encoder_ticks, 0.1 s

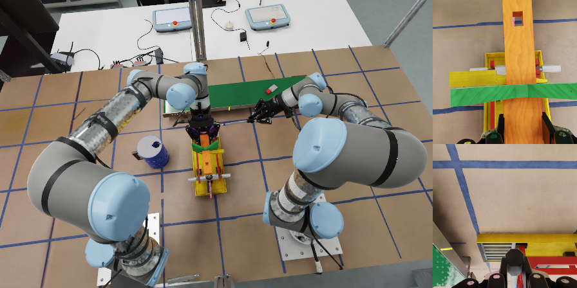R joints 69 -81 120 -108 -48 60, 481 -220 133, -3 72 -69, -100 -4 0, 18. L joints -115 -108 -91 -98 79 158, 355 10 191, -51 0 -86, 0 100 0, 39. Camera -36 -11 1019, 42 -3 -91, -11 -99 -2
2830,1122,3408,824,1501,2731,18,735,820,1013,935,2947,3843,39

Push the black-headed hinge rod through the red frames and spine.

2823,1071,3497,768,1514,2764,0,735,820,1013,935,2947,3843,0
